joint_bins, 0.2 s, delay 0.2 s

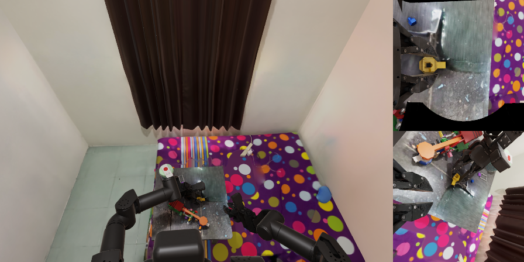R joints -27 -95 54 -136 -85 22 -17, 388 -260 154, 56 32 -76, 50 -87 -1, 24. L joints -66 13 -88 -73 37 43 -30, 479 -98 24, 6 -50 -86, -99 -12 -1, 39. Camera -40 -46 1335, 65 -2 -76, 0 -100 2

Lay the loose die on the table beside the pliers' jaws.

128 128 128 128 128 128 128 57 128 127 128 129 128 128 128 0
